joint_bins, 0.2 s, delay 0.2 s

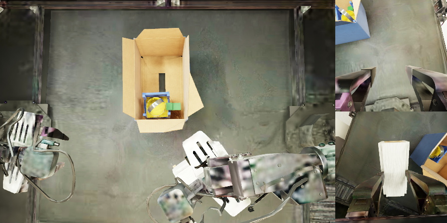R joints 9 2 -13 3 92 -25, -76 -80 289, -8 13 -99, 82 57 1, 41. L joints -12 -43 35 1 68 -2, -43 235 259, -8 -47 -88, -99 17 -1, 49. Camera -11 -10 848, 10 1 -99, 1 -100 -1

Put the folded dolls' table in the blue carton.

116 141 98 128 143 132 0 128 128 128 128 128 128 246
